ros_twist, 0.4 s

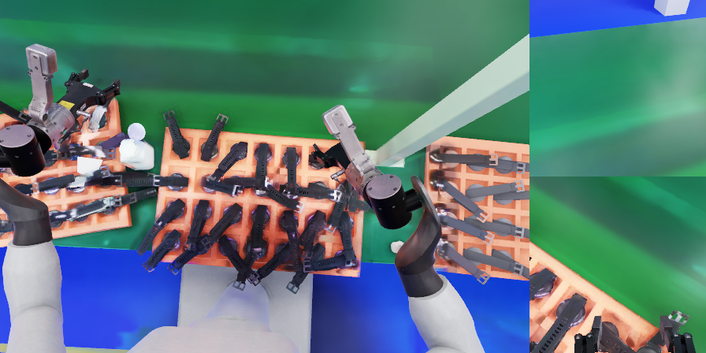R 446 -207 129, 58 28 -77, 52 -85 8, 61. L 566 314 148, 77 -24 -59, -28 -96 3, 71. Camera 244 -70 1010, 13 1 -99, 3 -100 0

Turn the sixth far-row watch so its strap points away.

right_twist: {linear: {x: -0.015, y: 0.013, z: -0.017}, angular: {x: -0.30, y: 0.26, z: 0.56}}
right_gripper: {position: 0.054}
left_twist: {linear: {x: 0.000, y: 0.000, z: 0.000}, angular: {x: 0.00, y: 0.00, z: 0.00}}
left_gripper: {position: 0.071}
